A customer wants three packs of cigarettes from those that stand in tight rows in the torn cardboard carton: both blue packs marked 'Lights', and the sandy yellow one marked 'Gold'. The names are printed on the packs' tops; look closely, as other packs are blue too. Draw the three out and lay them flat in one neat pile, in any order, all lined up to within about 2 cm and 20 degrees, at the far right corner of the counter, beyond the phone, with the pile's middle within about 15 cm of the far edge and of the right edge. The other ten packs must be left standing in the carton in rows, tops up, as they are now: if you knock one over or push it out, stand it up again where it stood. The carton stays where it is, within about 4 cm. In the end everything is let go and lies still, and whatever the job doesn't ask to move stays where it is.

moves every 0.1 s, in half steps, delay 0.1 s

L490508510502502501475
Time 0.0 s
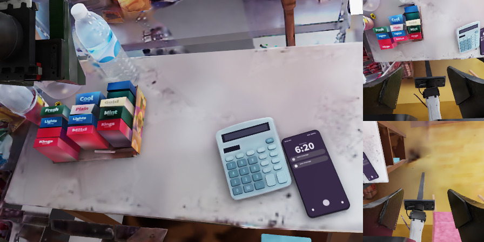C558 R598601302506589545599502484087 L424600326509589545599499483087

L480514519502504501475
L460534532501504504485
L442546540
L421570551497502503500
L407582559495502503500
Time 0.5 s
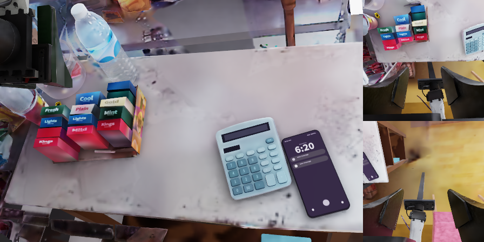C558 R598601302506589545599502484087 L417606329506590544599501485062

L397592561491500504500
L393598560491500504500
L392600558491498504500
L391600554488498503500
L404602547486498503500
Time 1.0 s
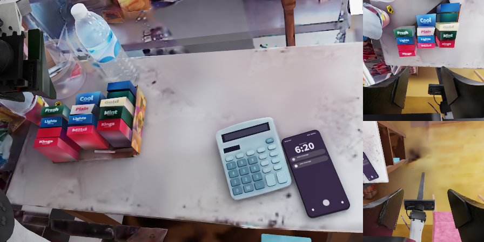C558 R598601302506589545599502484087 L396625338501594535600501492062

L417606540484496502500
L443592528486498503500
L460580515486500503500
L478558503488502503500
L488548493487502499500
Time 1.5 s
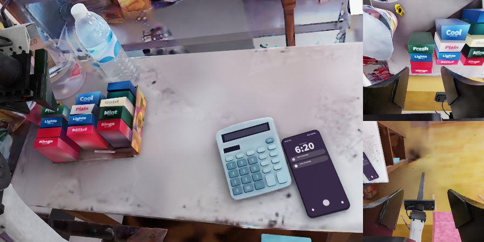C558 R598601302506589545599502484087 L384645345501597524600500495062

L493534487489502498500
L493522487492502500500
L493516487492502500500
L493514489494502499500
L493512489494502499500
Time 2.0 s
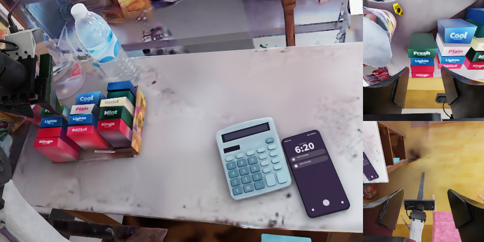C558 R598601302506589545599502484087 L384648345501597522600500495062

L493512489494502499500
L495512489494500499500
L496510491
L500506492
L501502494
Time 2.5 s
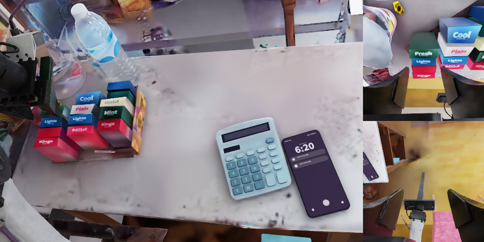C558 R598601302506589545599502484087 L383649344501598521600500495062

L501500496
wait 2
L500510498
L496522501502498501500
L496530501
L496530507
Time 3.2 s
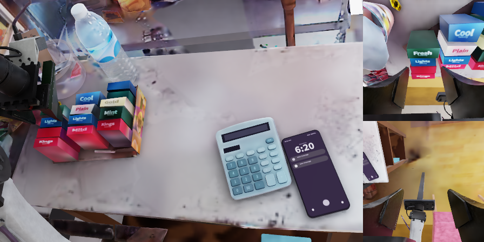C558 R598601302506589545599502484087 L384652342502598518600498495062

L494522512507498503500
L498522511
L503520505
L503508505
L499496515506498499500
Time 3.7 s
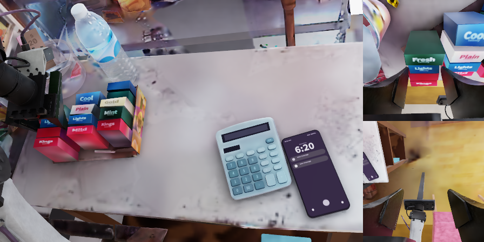C558 R598601302506589545599502484087 L383658341501599517600500495062

L499494515506500499500
L499494515506500499500
L499494515506500499500
L499494515506500499500
L501494514
L501492512
L500492510
L500494508
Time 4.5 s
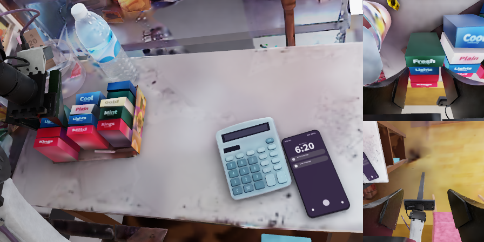C558 R598601302506589545599502484087 L383658342501598518600499495062

L501498504
hold
hold
hold
L501502498500498500460
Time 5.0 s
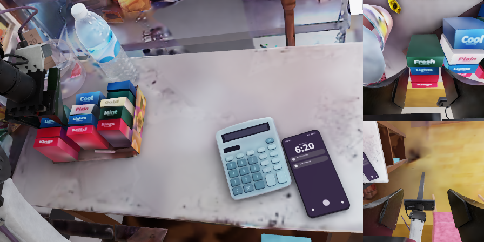C558 R598601302506589545599502484087 L383657343501598520600499495062

L501502498500498500460
L501502498500500500460
L501502498500500500460
L501502498500500500460
L503496495498500499490
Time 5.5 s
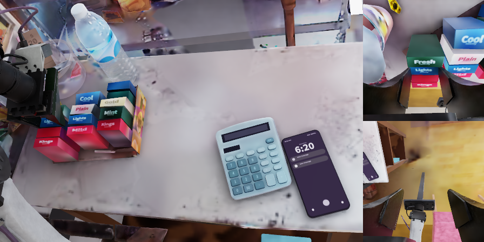C558 R598601302506589545599502484087 L383657343501598520600499495051

L504490491
L504478489496500499490
L504466489
L504456491
L504450491
L505448487
L507446484493500497490
L507446484495500497490
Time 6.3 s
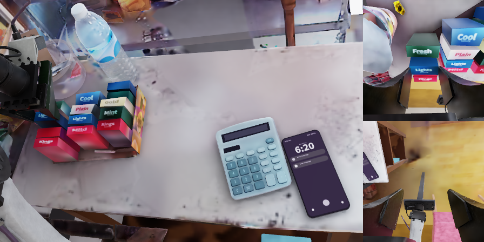C558 R598601302506589545599502484087 L382651344501598521600500495051

L507446486497500497490
L507448484501502498490
L507444486507502496490
L505438485516502496490
L505426485522502499490
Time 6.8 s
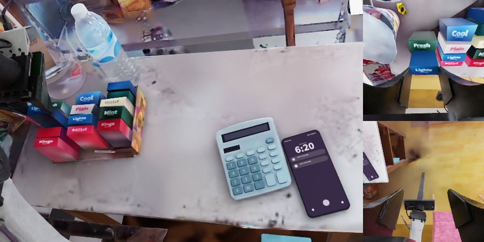C558 R598601302506589545599502484087 L382645345502597522600499495051

L505412485533504501490
L507408484537506502490
L509412488545504500490
L509414496552502502490
L555424514558504501490
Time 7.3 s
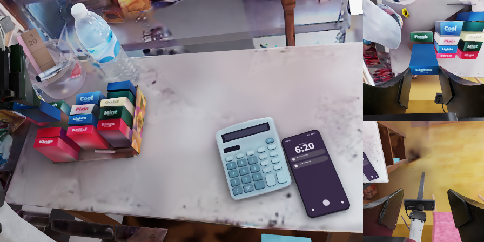C558 R598601302506589545599502484087 L383634342503592539600498497051

L596428533564508502490
L636436549567510499490
L660438560569512496490
L660434563570510494490
L655430565572506492490
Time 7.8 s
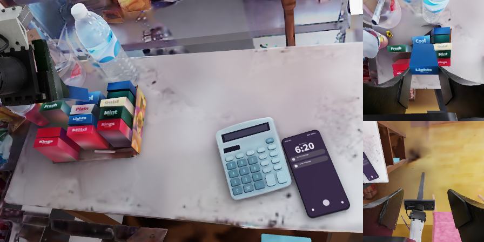C558 R598601302506589545599502484087 L405628344509576564599498489051

L649428560570504490490
L648428554569502488490
L649432548565502487490
L648434544564504485490
L649442541558504485490
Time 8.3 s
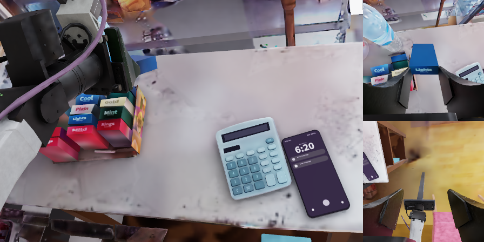C558 R598601302506589545599502484087 L440627349524555580596496474051

L646446538555506481490
L648458538549508480490
L648476538541508480490
L647488534535508482490
L648488529532510480490
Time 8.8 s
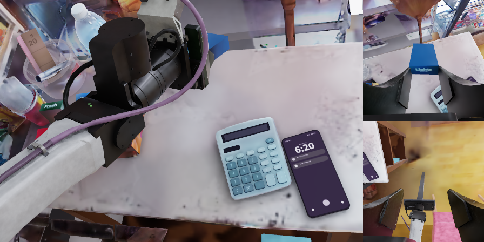C558 R598601302506589545599502484087 L473630352539538584591496459051

L646488528532510480490
L650482529532512478490
L656470534533512476490
L660456537534512472490
L648462536534510472490
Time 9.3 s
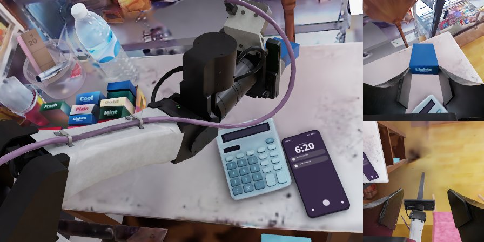C558 R598601302506589545599502484087 L503644353552533579584497446051

L634478531531508472490
L594504523524504478490
L562524519517500484490
L529522512510496490490
L516516509507496494490
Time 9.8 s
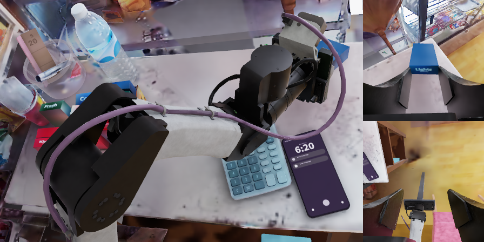C558 R598601302506589545599502484087 L522657355560528575579496439051

L514486509510496491490
L516470509512496489490
L516464509512496489490
L514464509512496489490
L514466509510496490490
